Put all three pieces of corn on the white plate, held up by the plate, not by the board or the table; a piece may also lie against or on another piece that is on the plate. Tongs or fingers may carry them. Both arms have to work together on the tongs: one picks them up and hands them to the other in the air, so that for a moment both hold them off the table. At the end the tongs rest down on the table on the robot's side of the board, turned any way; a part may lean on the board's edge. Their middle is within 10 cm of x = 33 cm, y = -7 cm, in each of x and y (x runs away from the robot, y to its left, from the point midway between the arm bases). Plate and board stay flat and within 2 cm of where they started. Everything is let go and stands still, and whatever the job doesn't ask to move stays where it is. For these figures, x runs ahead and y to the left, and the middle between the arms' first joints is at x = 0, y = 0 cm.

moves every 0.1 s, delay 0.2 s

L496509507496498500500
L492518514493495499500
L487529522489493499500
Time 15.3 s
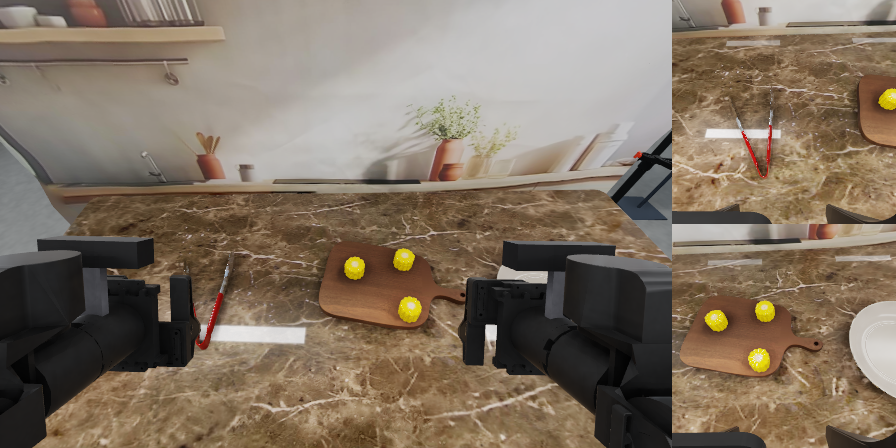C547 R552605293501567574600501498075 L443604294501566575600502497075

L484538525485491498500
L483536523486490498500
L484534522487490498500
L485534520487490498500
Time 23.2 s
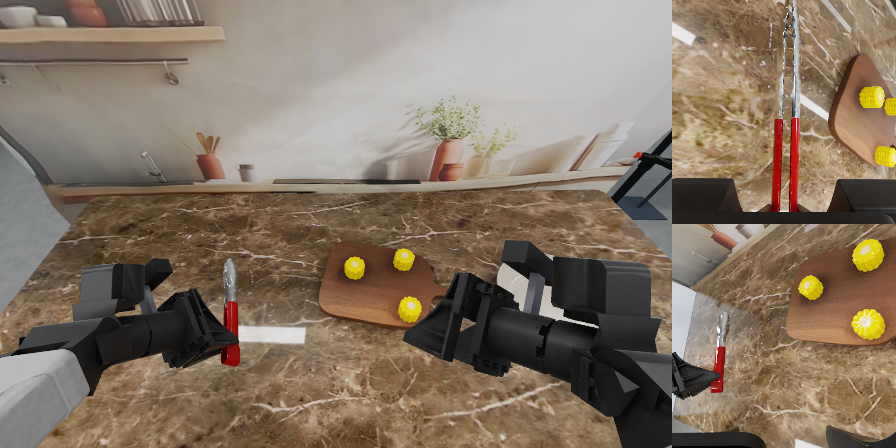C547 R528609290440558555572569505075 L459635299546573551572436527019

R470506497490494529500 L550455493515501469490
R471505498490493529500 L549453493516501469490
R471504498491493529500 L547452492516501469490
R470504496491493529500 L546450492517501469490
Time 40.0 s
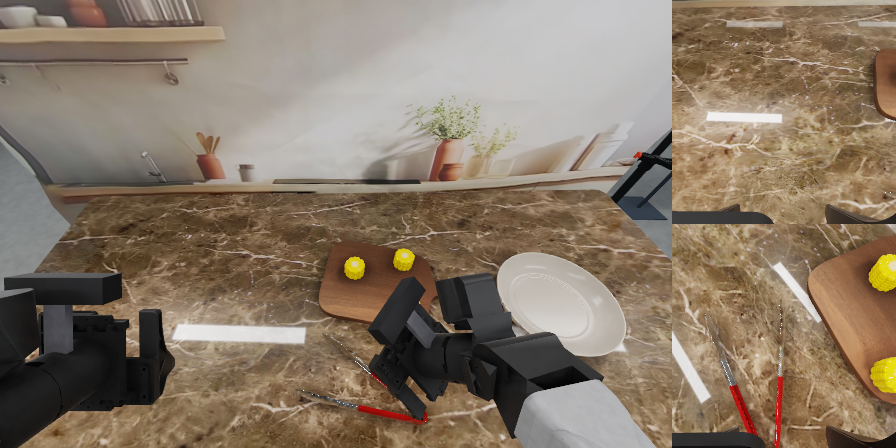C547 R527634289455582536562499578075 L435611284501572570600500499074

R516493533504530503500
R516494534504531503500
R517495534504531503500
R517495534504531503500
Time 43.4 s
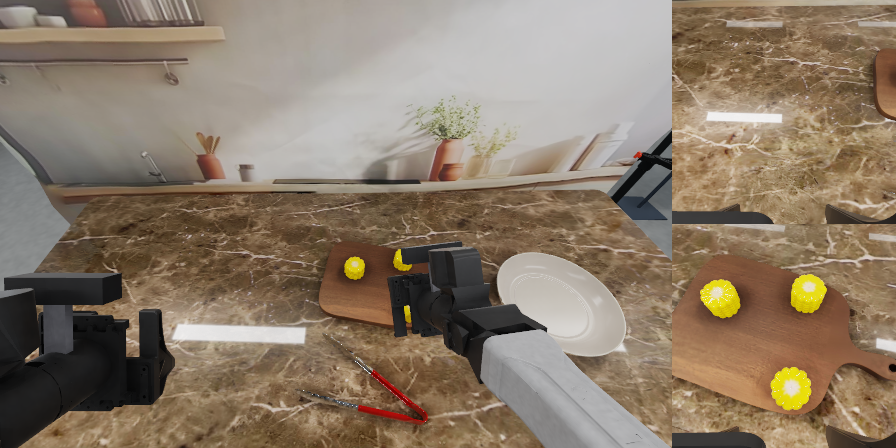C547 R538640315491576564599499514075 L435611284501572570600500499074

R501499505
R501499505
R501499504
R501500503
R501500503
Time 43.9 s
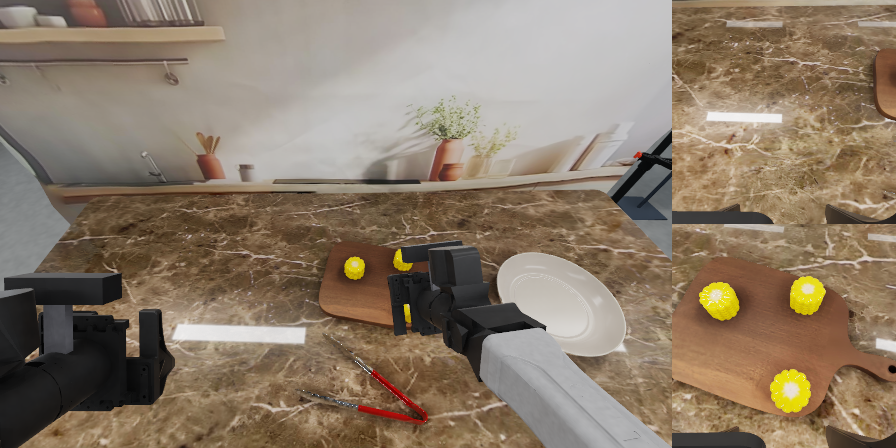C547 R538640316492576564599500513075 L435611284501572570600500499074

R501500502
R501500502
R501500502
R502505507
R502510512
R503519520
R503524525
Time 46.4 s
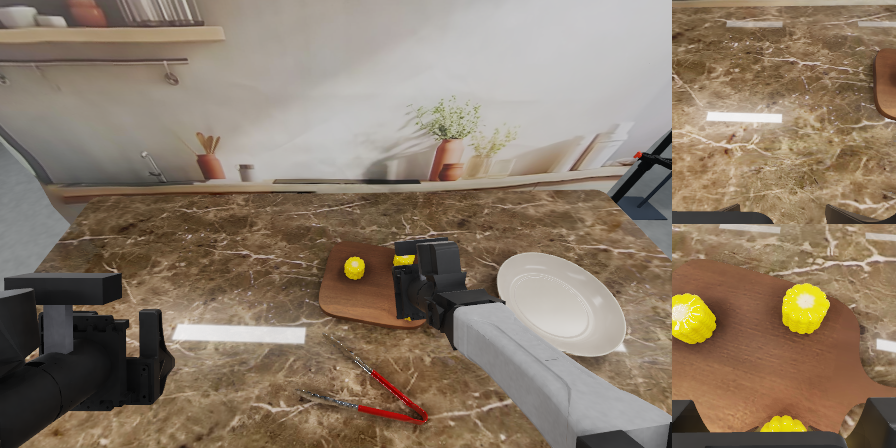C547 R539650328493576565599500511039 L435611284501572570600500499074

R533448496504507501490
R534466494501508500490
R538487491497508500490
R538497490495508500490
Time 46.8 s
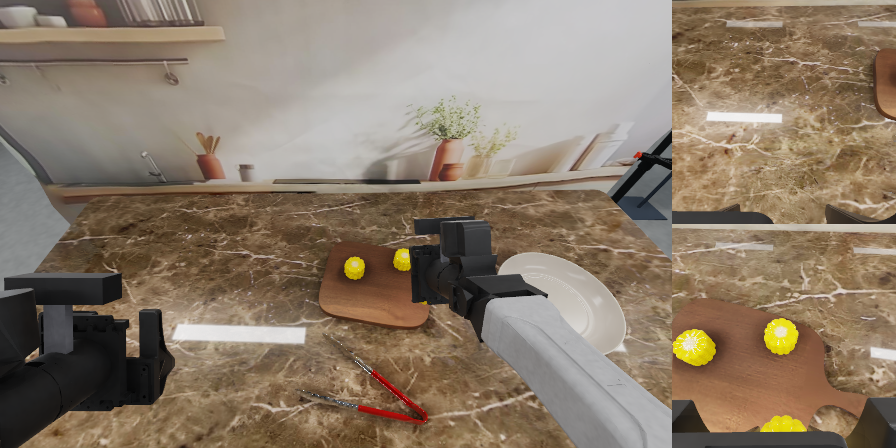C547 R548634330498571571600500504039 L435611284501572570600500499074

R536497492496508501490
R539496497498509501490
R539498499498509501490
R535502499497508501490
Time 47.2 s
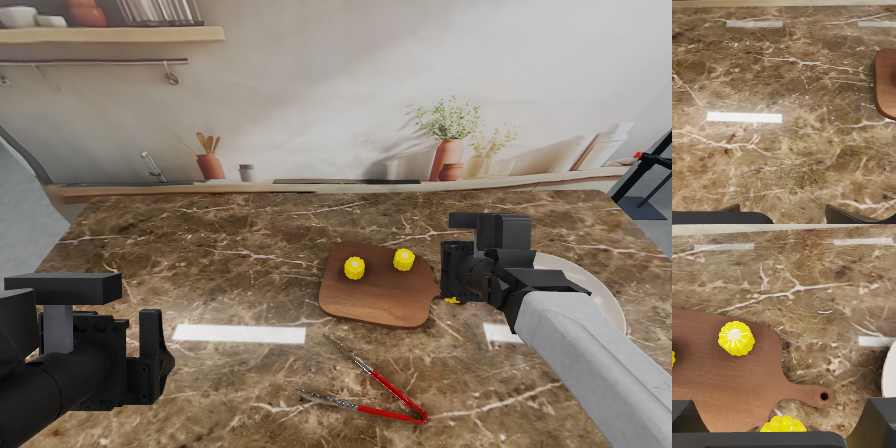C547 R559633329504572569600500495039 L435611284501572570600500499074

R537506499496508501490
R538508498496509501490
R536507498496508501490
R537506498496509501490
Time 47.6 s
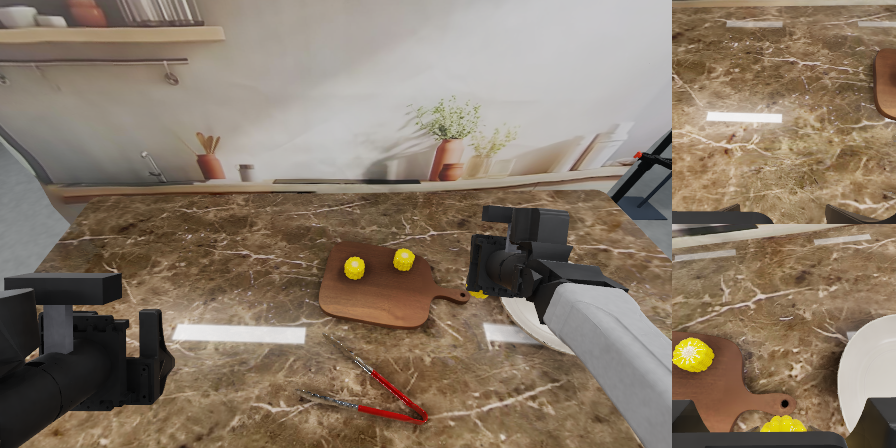C547 R572632330511572568599500484039 L435611284501572570600500499074

R538504499496509502490
R536504498496509502490
R537505498496509502490
R538507497496510502490
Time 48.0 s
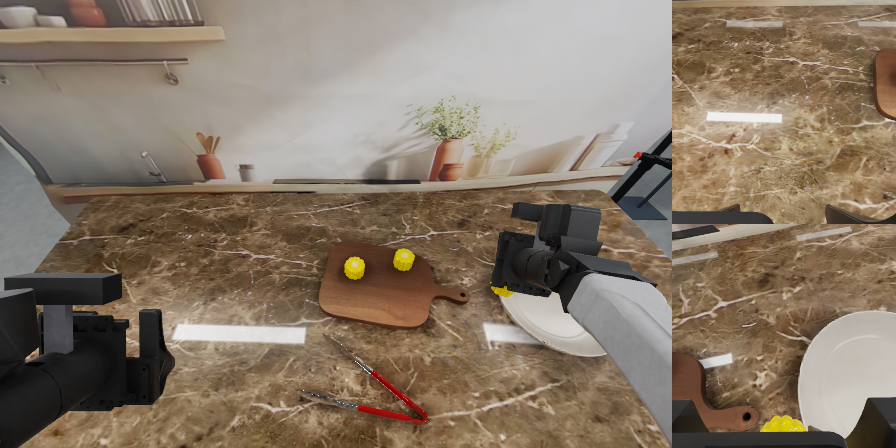C547 R587633332519573566596500473039 L435611284501572570600500499074

R534508497496509502490
R535512499496510502490
R536516501496510502490
R533517503496509502490
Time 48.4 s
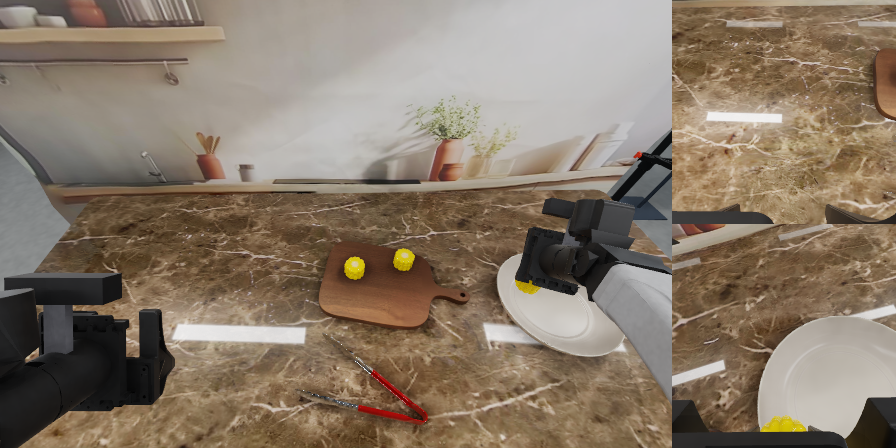C547 R600633333525573563593500464039 L435611284501572570600500499074

R530524505496507502490
R525528507496506502490
R520529509497505502490
R512522506497503501490
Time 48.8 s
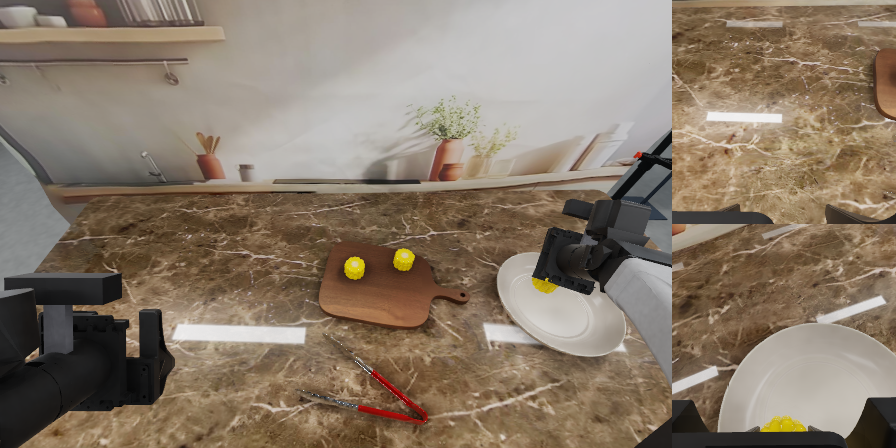C547 R610638336529574561590500457039 L435611284501572570600500499074

R507518506
R506513507
R506512509
R506513508
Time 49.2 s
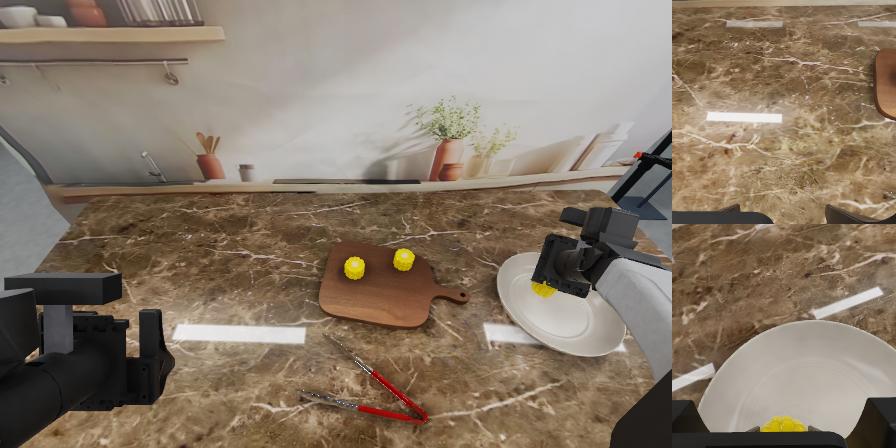C547 R614646339529576558589500454039 L435611284501572570600500499074

R505513507
R505511506
R505508506
R505507506
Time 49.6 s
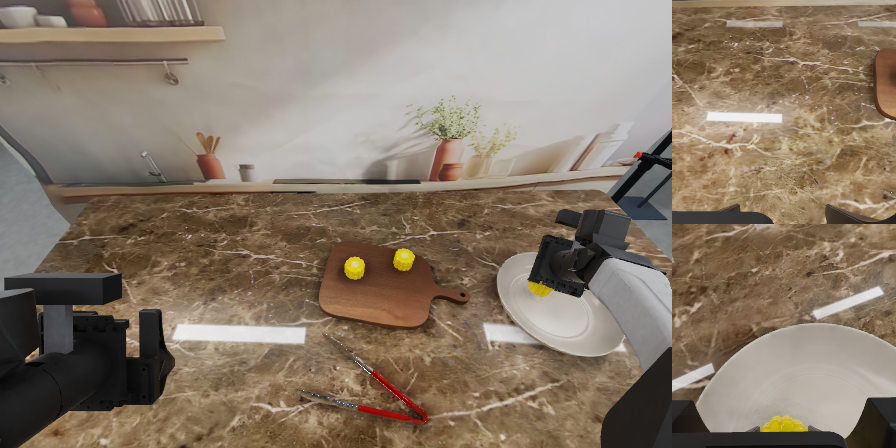C547 R615650341529577557589500454039 L435611284501572570600500499074

R506507506
R505507505
R504505503
R503503501
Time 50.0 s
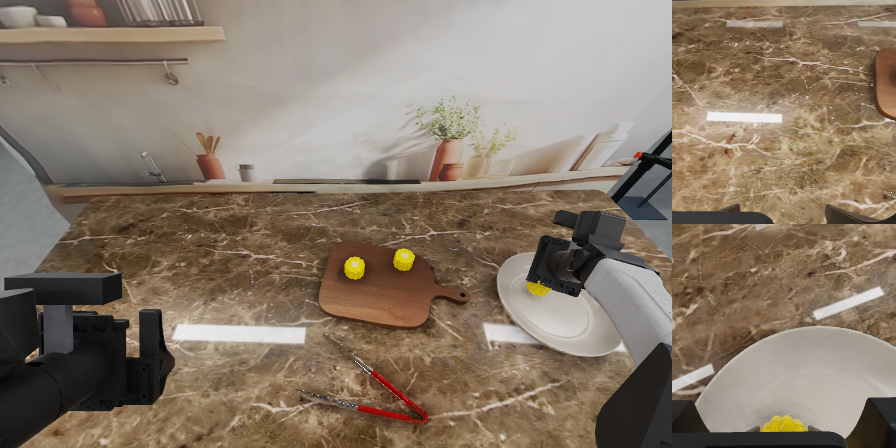C547 R616652343529576558589500454039 L435611284501572570600500499074

R503502500
R503501501
R503501500
R503501500
R503501500
R503501500
R503501500
R502501500
R502501500
R502502500
R501502500
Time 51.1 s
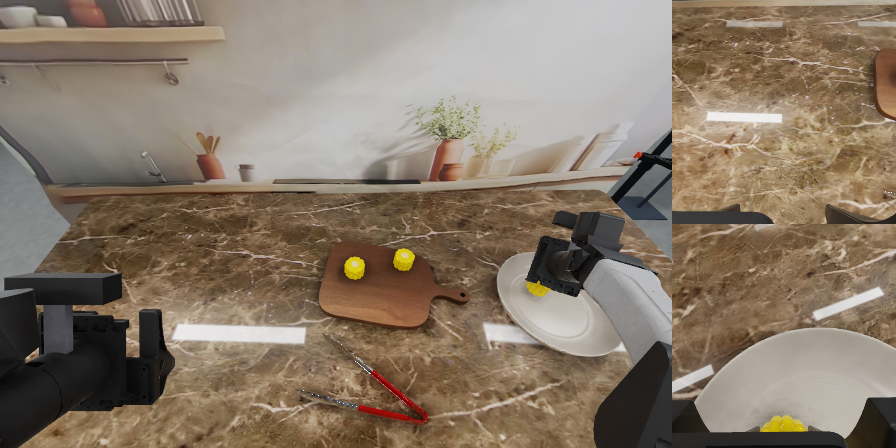C547 R617652343530576557589500454039 L435611284501572570600500499074

R501502500
R501502500
R501502500
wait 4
R501506503
R503511505
R502511505
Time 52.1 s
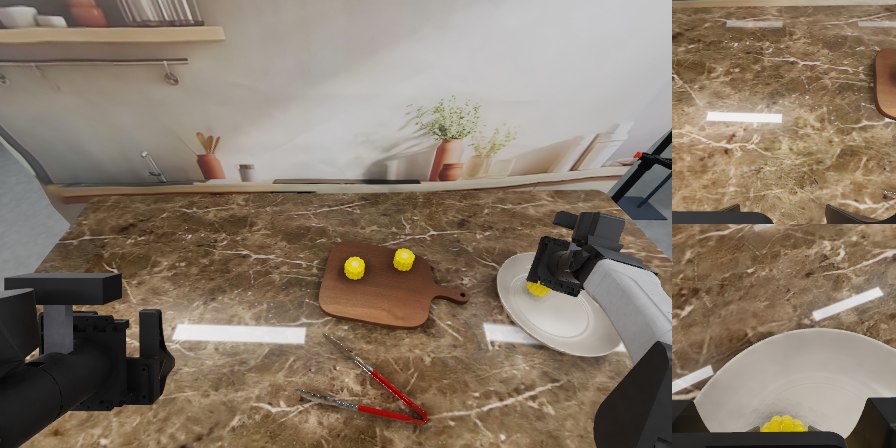C547 R617653343530576557589500454039 L435611284501572570600500499074

R501509502
R500504501500501500523
R499504499500500501523
R499504499499500501522
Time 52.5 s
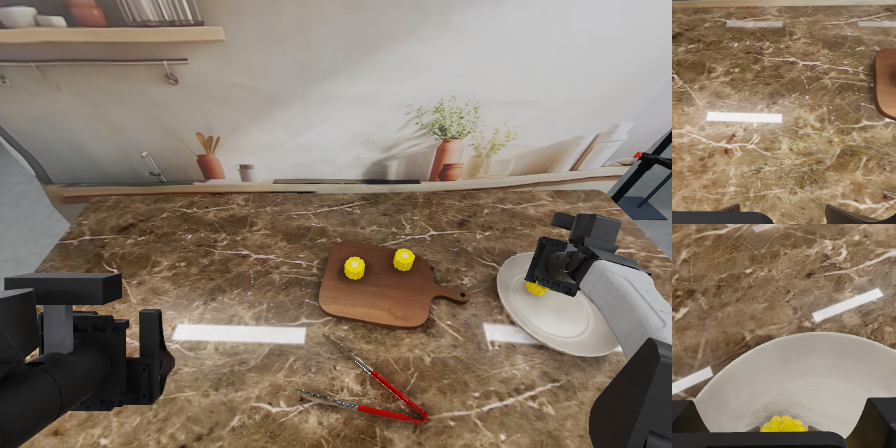C547 R618655344530576558589500454039 L435611284501572570600500499074

R499504499
R498504498
R498503498
R497503497
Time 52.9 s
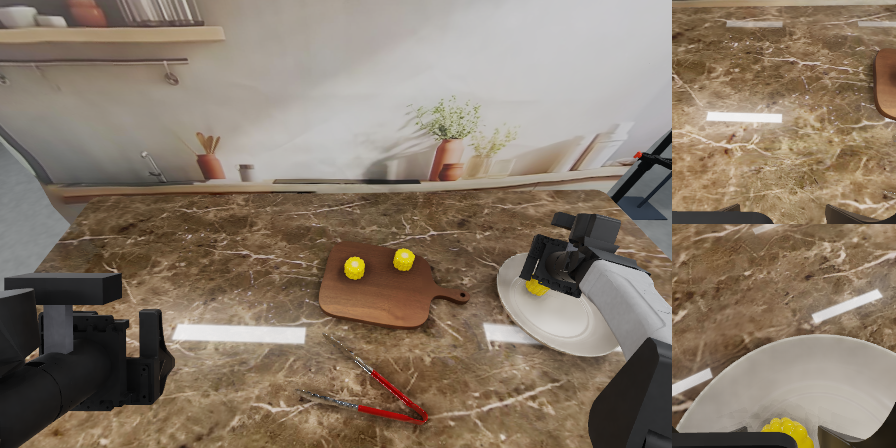C547 R619655345531575558589500454060 L435611284501572570600500499074

R497503497
R496492496500500501500
R496480494
R493461492502500500500
R491441490503499499500
R477430491505496498514
R463425492506493497514
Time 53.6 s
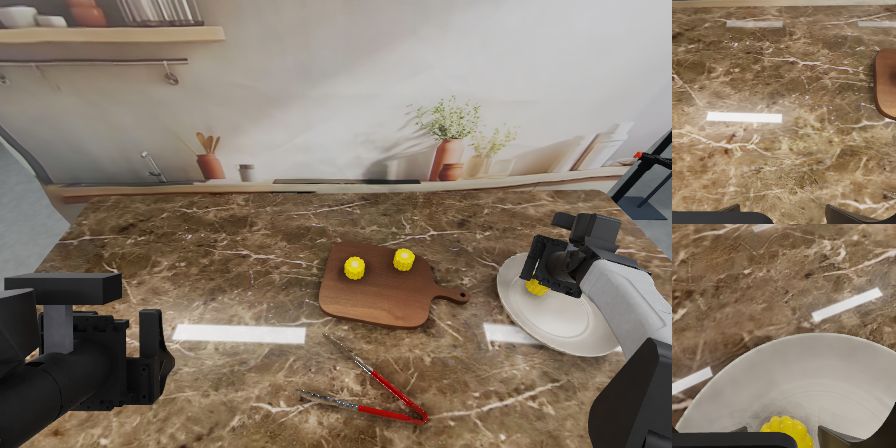C547 R618654344530576557588500453060 L435611284501572570600500499074

R452441493504491498507
R442466491500489500500
R444491490496489501500
R447505487494489502500
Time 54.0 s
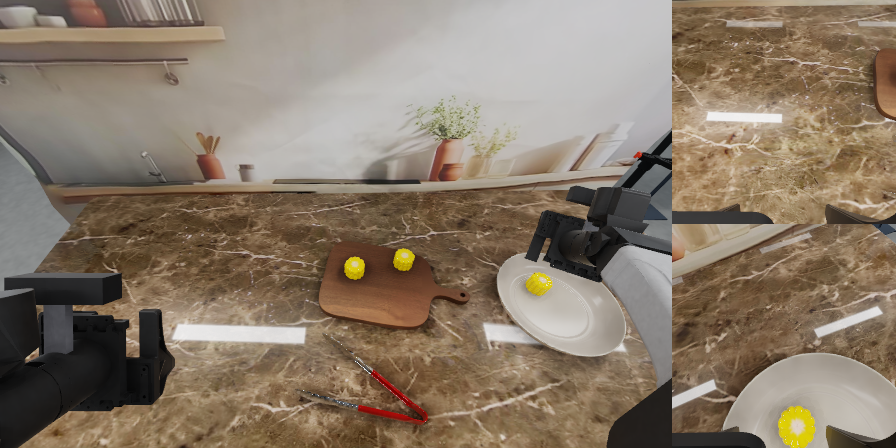C547 R609631344530568566591500458075 L435611284501572570600500499074

R450504487495489502500
R454496488497490501500
R452487491500489500500
R449483493501488499500
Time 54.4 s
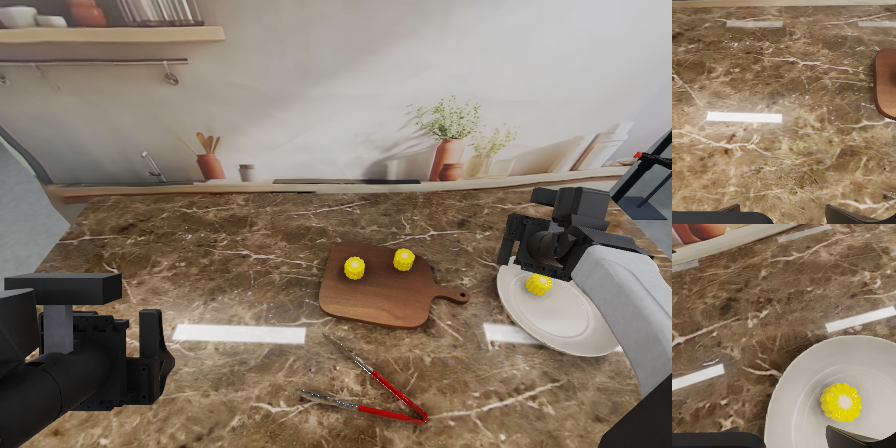C547 R596636343523573564594500466075 L435611284501572570600500499074

R452485493501488499500
R452488494501488499500
R452490493500488499500
R456491492500489500500
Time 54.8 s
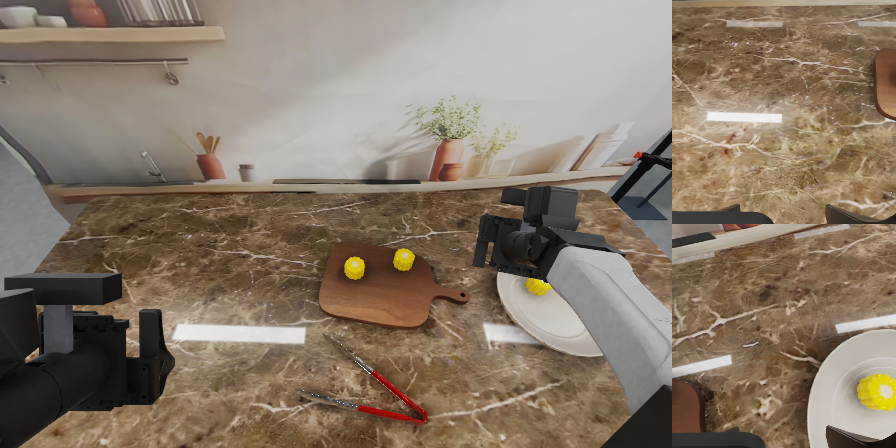C547 R581634342516574566597500476075 L435611284501572570600500499074

R453490492500488500500
R452490491500488500500
R455490491500489500500
R452490490500488500500
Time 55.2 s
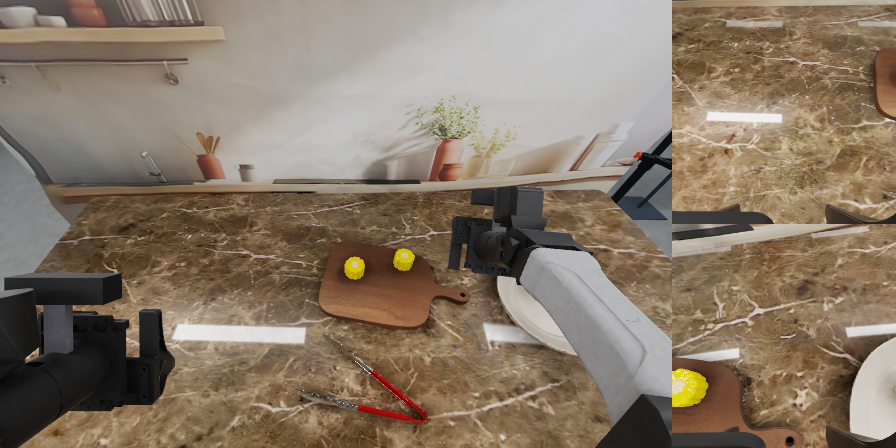C547 R569635342511574566599500484075 L435611284501572570600500499074

R452491489499488500500
R455491489499489500500
R454492488499489500500
R453492487499488500500
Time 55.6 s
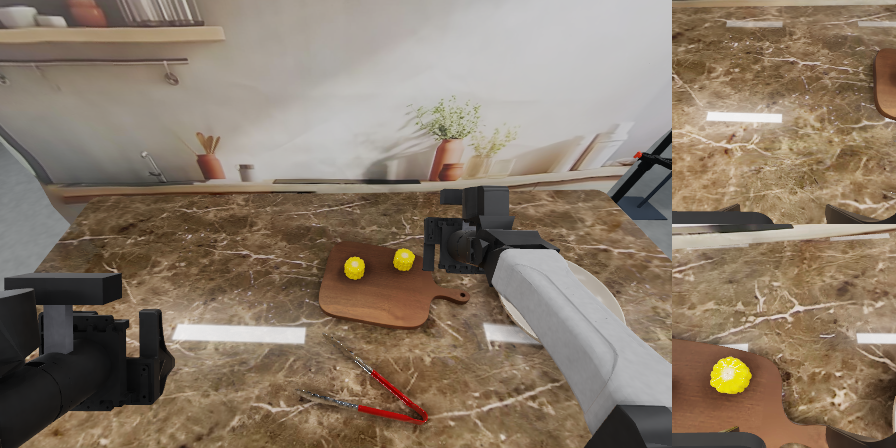C547 R556634342504574567600500494075 L435611284501572570600500499074

R456492487499489500500
R455492488498489500500
R454493488498489500500
R457493490498489500500
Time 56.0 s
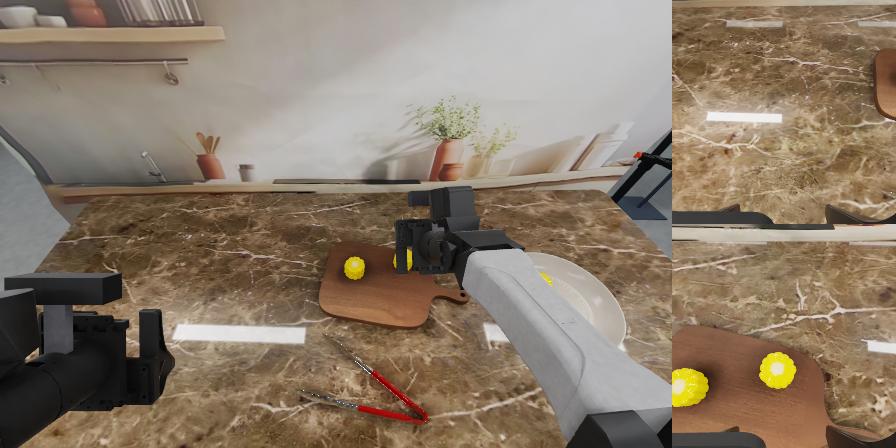C547 R540634342496574567600500506075 L435611284501572570600500499074

R455497493498489500500
R457503494497489500500
R461509494496490499500
R471512492495492499500
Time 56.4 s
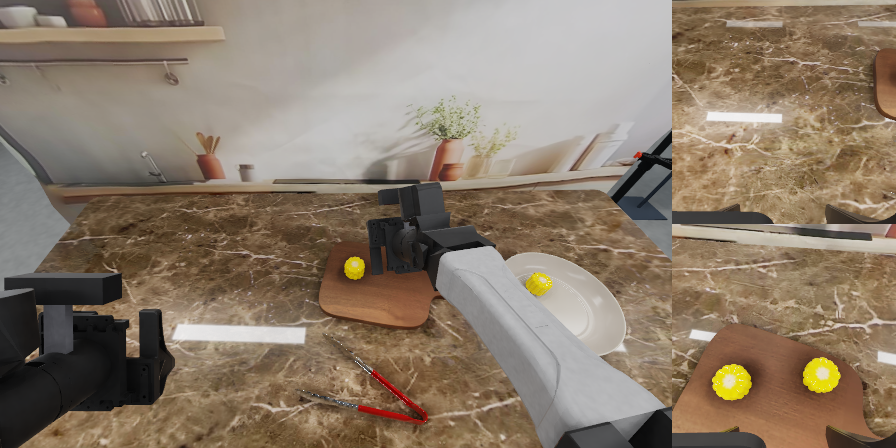C547 R527631342490573568599500515075 L435611284501572570600500499074

R479515494495493499500
R484514497496494499500
R485514499496495499500
R486513499497495499500
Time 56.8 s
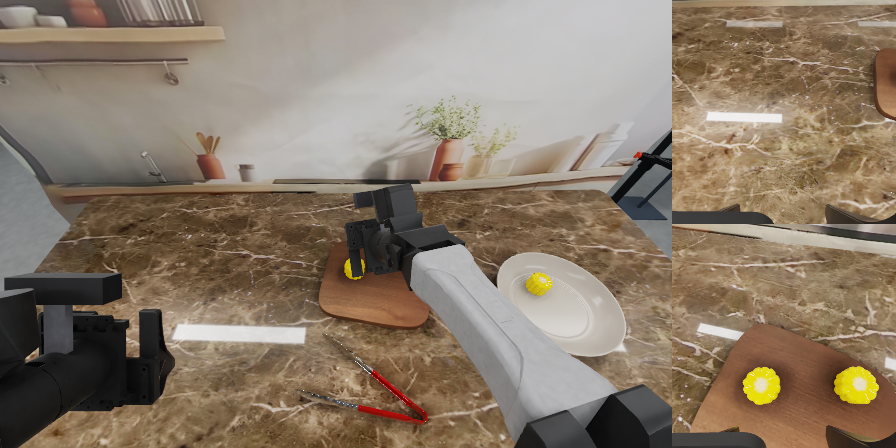C547 R520634343487574566598500520075 L435611284501572570600500499074

R486511498497494499500
R486508497497494500500
R487507498498495500500
R487507497498495500500
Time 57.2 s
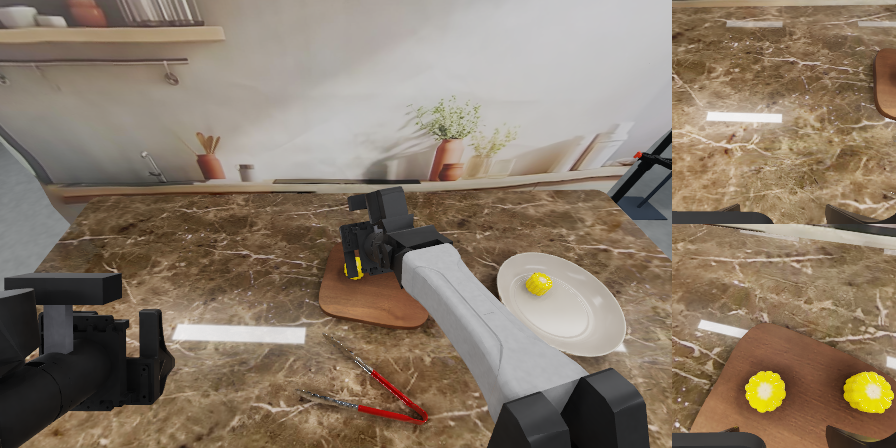C547 R517638344486575565598500522075 L435611284501572570600500499074

R487508496498495499500
R488507496498495500500
R490504496498495500500
R492502496499496500500
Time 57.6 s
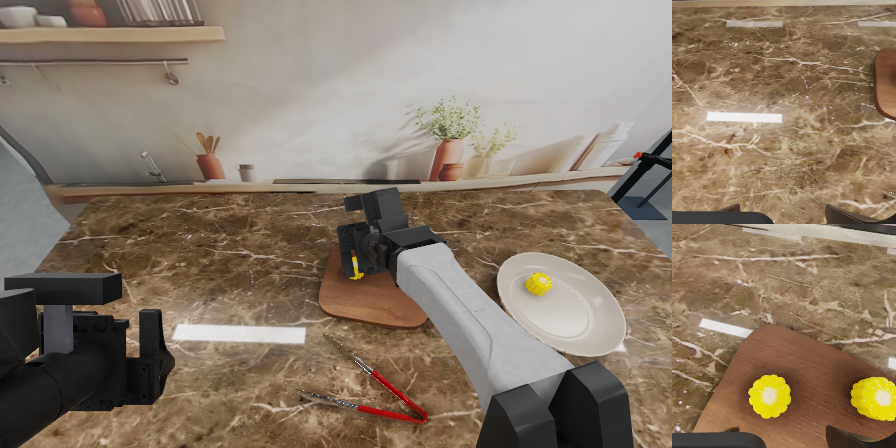C547 R516639345485575564597500523075 L435611284501572570600500499074

R493500496499496500500
R493501495499496499500
R493501495499496500500
R493501495499496500500
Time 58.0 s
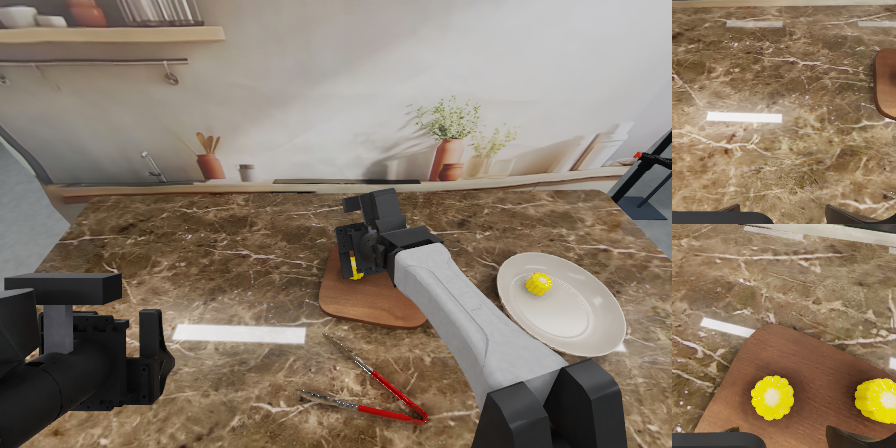C547 R515640345485575564597500523075 L435611284501572570600500499074

R493501495499496500500
R493501495499496500500
R493501495499496500500
R494501495499497500500
R495501496
R498501497
R500501497
R501501497
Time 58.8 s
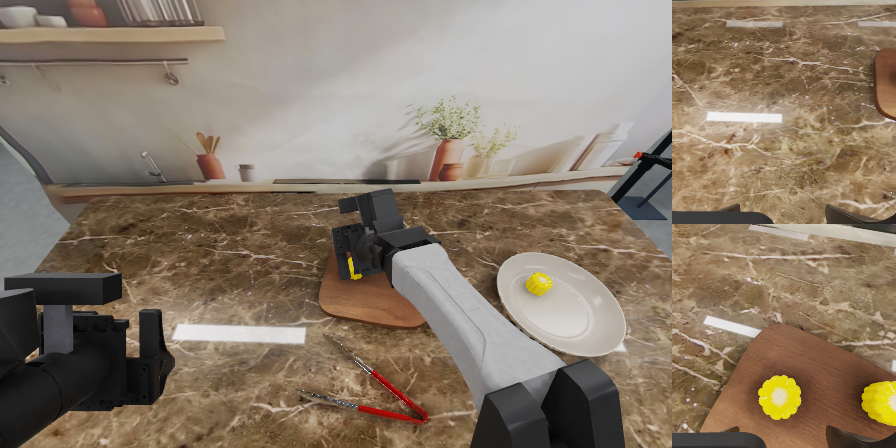C547 R514640345483575563597500526075 L435611284501572570600500499074

R501501497
R501501497
R501501497
R501501497
R501501497
R501501498
R501501498
R501501498
R501501498
R501501498
R501501498
R496509505
R492517513
R490526520
R488532525
R491528522
R493519521
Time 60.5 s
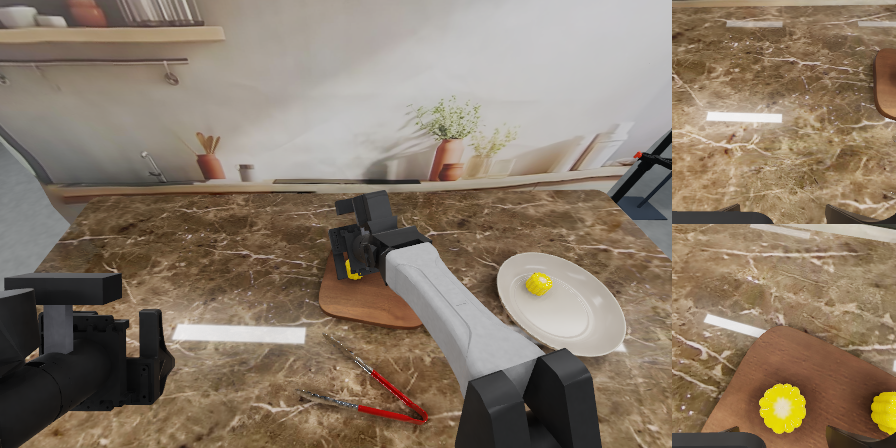C547 R512647348483577562596500527075 L435611284501572570600500499074

R495508517
R495501515504500501500
R496498512503500501460
R496498511503501501460
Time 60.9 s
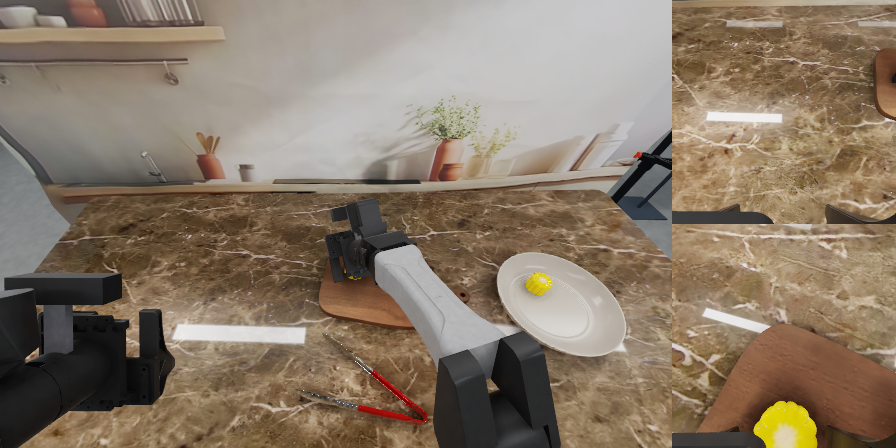C547 R510653351483578560596500527075 L435611284501572570600500499074

R497498510503501500460
R498500507502501500460
R498500507502501500460
R498501507502500500460
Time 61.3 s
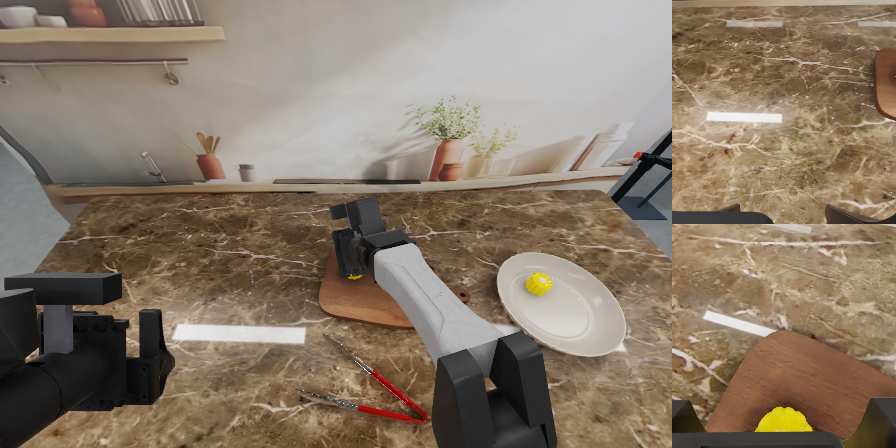C547 R510652352483577561596500527040 L435611284501572570600500499074

R498501507502500500460
R498488505
R499475504504501501490
R508458499505502501490
R517443494506504501490
R530440490506507501490
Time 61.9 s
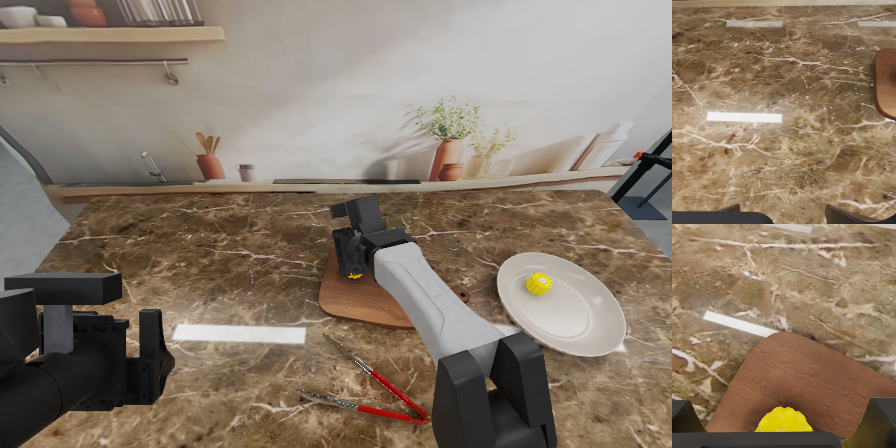C547 R510651352483577561596500527040 L435611284501572570600500499074

R539443490507509502490
R545458491506510502490
R549477491503511501490
R547488491502511501490
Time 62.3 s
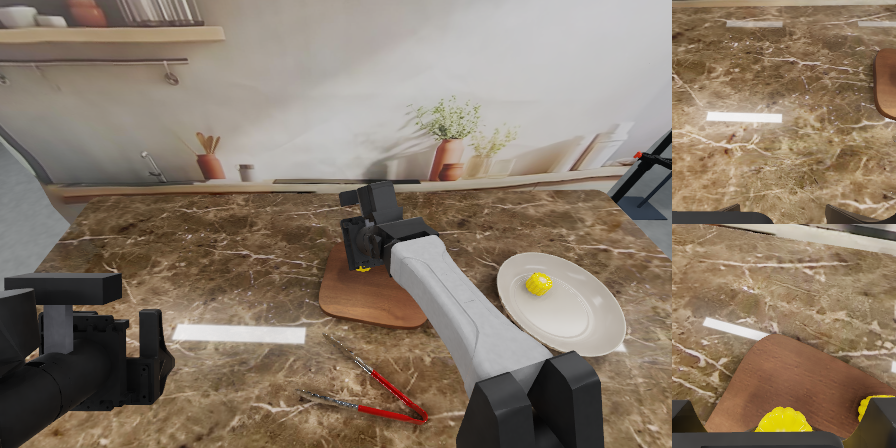C547 R516638348484575564597500524040 L435611284501572570600500499074

R542490492503510501490
R542486493504510501490
R543480496506510501490
R543478499508510501490
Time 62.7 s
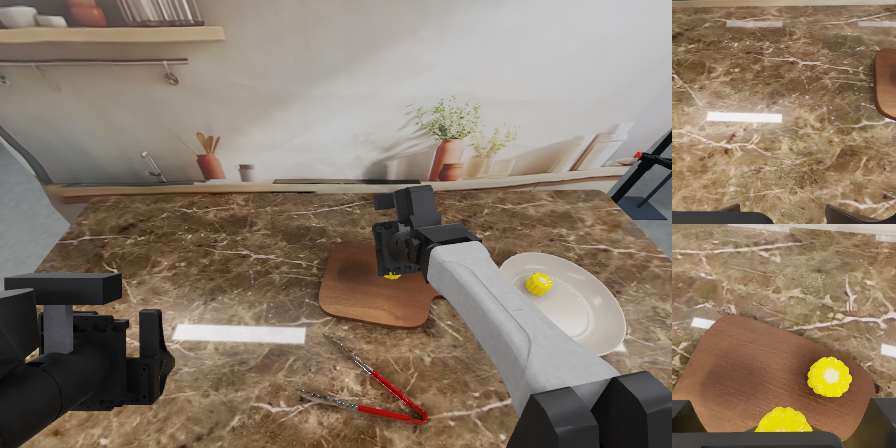C547 R533639342491578562599500514040 L435611284501572570600500499074

R545479498508511501490
R545482496507511501490
R543483496506510501490
R544484496506510500490
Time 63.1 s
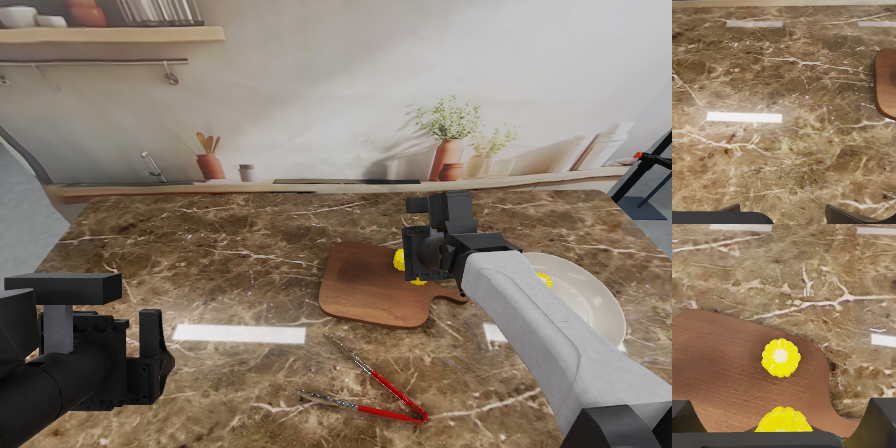C547 R545637339497578563600500505040 L435611284501572570600500499074

R544484496506510500490
R543484495506510500490
R544484494506509500490
R545484494506509500490
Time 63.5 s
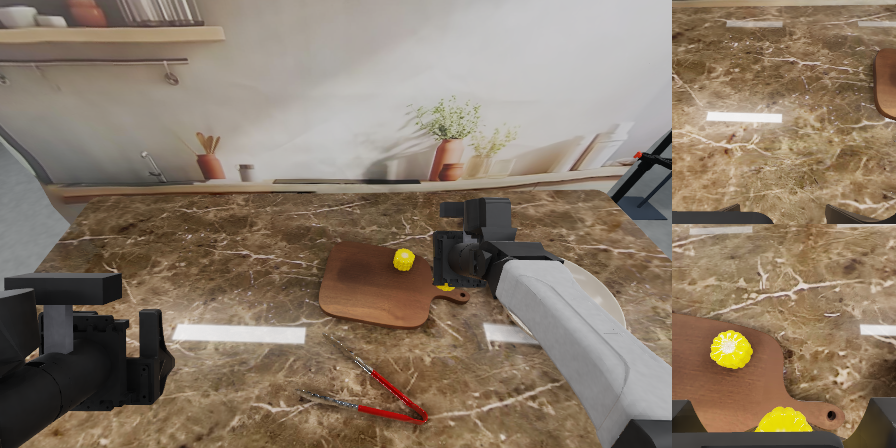C547 R559638335503578563600500494040 L435611284501572570600500499074

R543485494506508499490
R544485494505508499490
R544486494505508499490
R543486494505508499490
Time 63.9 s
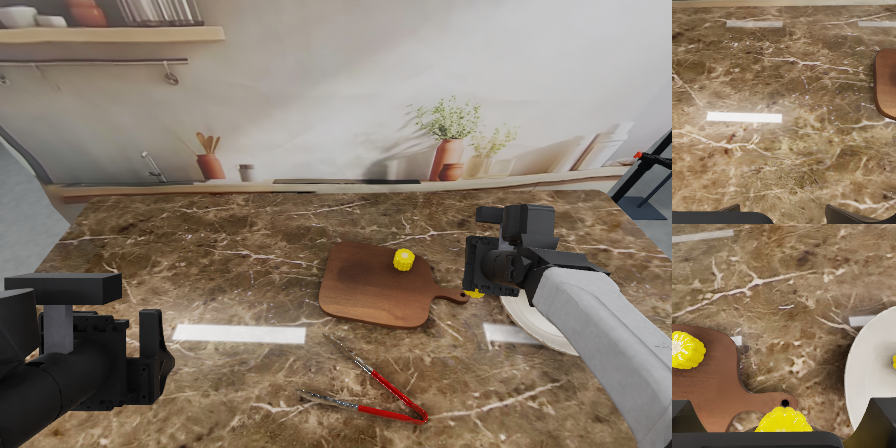C547 R574638331510578562599500483040 L435611284501572570600500499074

R544486492505508499490
R544486491505508498490
R543486492505508498490
R544486493505508498490
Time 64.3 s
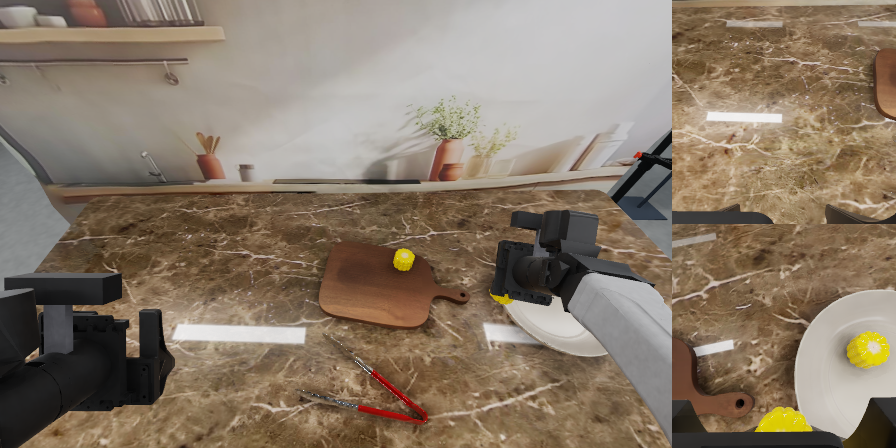C547 R586638328515578560597501475040 L435611284501572570600500499074

R545487493504508498490
R544487494504508498490
R546491497504508498490
R546494500504508498490
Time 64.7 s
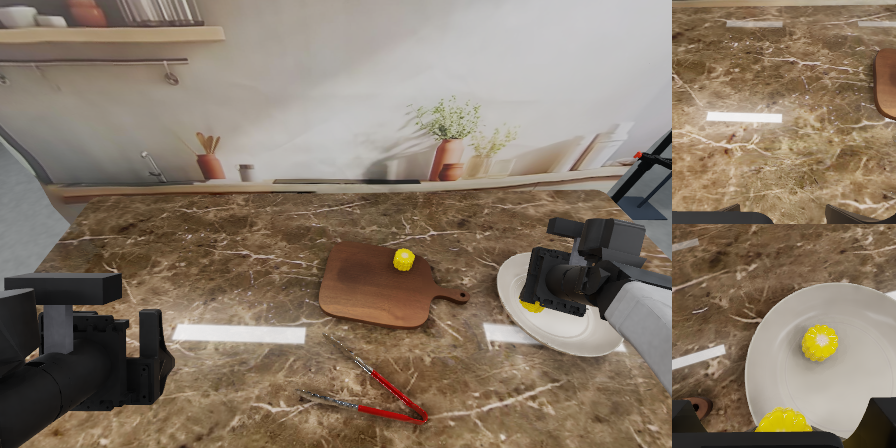C547 R600638323521578559594500466040 L435611284501572570600500499074

R546500502503507499490
R543512506502506499490
R541519510502506499490
R536520514502505498490
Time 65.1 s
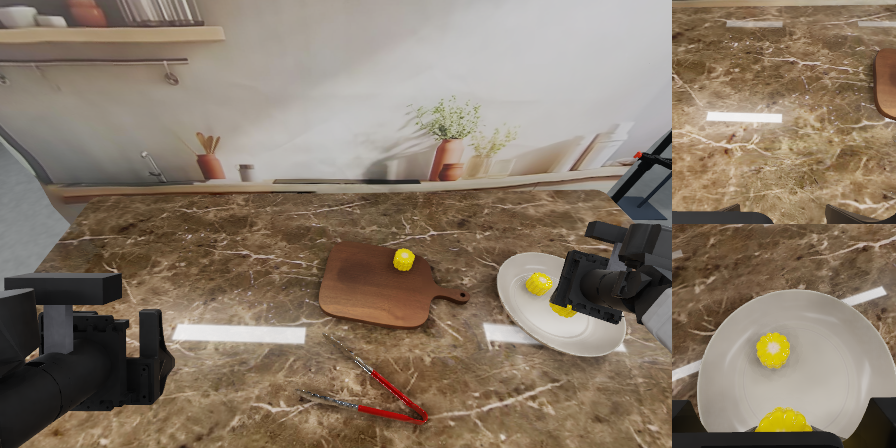C547 R615638320527577557590500457040 L435611284501572570600500499074

R527511514503503498490
R522506517504502497490
R518503519505501497490
R518503521506501496490
